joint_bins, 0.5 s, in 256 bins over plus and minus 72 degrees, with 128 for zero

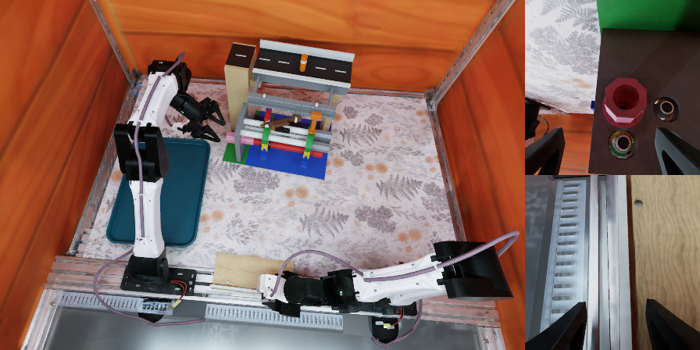R joints 98 72 19 8 5 6, -18 2 38, 0 71 -71, 100 -2 -2, 42. L joints -1 134 128 -91 43 -83, 429 184 142, -12 -69 -72, 99 -12 -5, 64. Camera -135 19 940, 47 2 -88, 8 -100 2

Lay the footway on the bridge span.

127 130 127 131 127 127 119 128 128 128 128 128 128 183
